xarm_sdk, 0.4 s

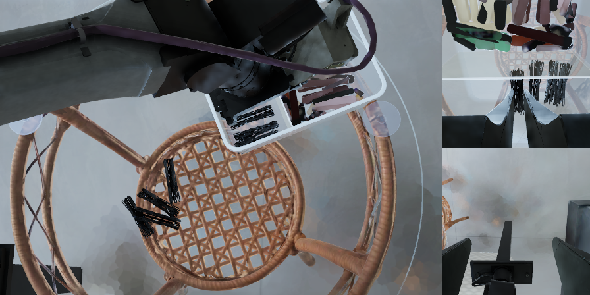R 275 -439 323, 50 0 -87, 2 -100 1, 87. L 220 4 37, 14 -29 -95, -93 -37 -3, 10. Camera 13 -29 700, 21 9 -97, 2 -100 -9
right.set_servo_cartesian([275.4, -438.8, 322.8, 179.3, -30.0, 1.3])
right.set_gripper_position(850)
left.set_servo_cartesian([220.4, 4.4, 36.6, -178.3, -18.5, -69.1])
left.set_gripper_position(98)

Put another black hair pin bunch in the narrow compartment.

right.set_servo_cartesian([275.5, -438.8, 323.0, 179.3, -30.0, 1.3])
left.set_servo_cartesian([215.1, 1.2, 22.0, -180.9, -18.1, -68.3])
left.set_gripper_position(0)
